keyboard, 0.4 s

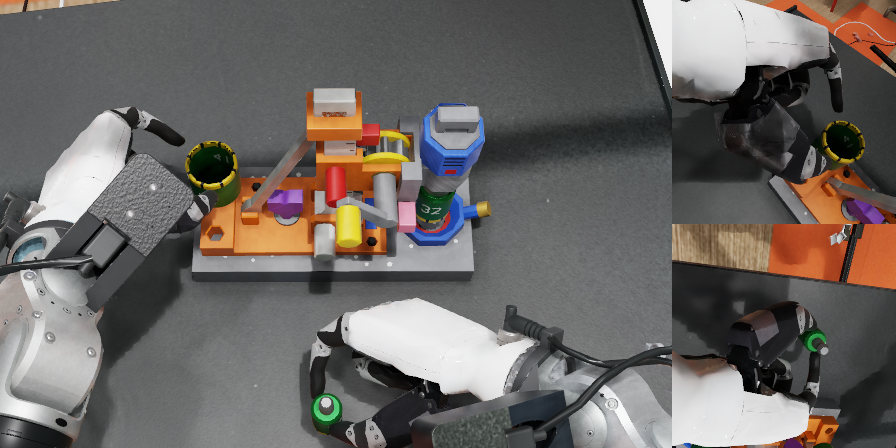R -7 700 149, -62 71 -34, -48 0 88, 22, tips 10 84 183, 0 122 182, -11 82 116, -28 85 117, -46 87 119. L -113 673 332, 61 71 36, 51 0 -86, 49, tips 6 -70 186, -4 -136 182, -16 -83 118, -33 -83 117, -51 -87 118. Camera 769, 0 92 39, 100 0 0

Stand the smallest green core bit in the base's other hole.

R> d2 r7 w1 k2 e1 j2 x22 L> z6
